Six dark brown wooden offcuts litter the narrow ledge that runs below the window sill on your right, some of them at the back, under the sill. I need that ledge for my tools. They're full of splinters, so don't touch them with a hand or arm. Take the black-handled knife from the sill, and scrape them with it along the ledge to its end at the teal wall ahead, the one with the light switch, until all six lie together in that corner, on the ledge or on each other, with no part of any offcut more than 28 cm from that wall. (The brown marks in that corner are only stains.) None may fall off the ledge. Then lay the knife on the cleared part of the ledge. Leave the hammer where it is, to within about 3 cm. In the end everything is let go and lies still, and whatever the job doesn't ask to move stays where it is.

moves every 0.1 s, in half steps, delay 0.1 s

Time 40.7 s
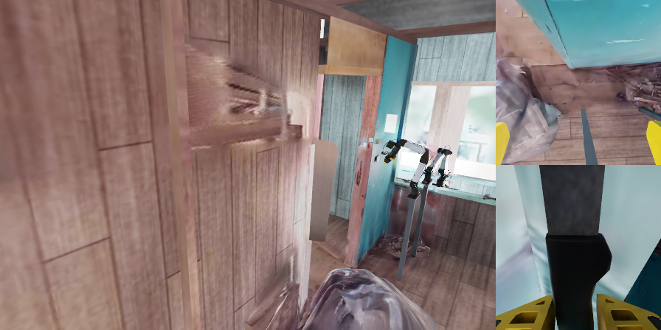C517 R999810999515582556449555434023 L841706942471591530569499572093

R525520521516498496490
R525508521515498495518
R522500522516498493518
R520490521516496493523
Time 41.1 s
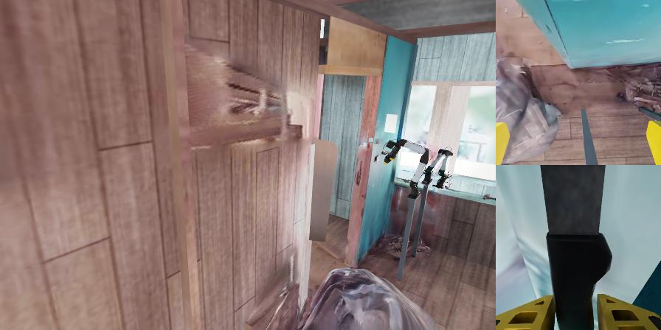C517 R999812999515581556448554434040 L841706942471591530569499572093

R515488518516496493508
R503472506513496494509
R491454495511496493505
R468434472511494493511
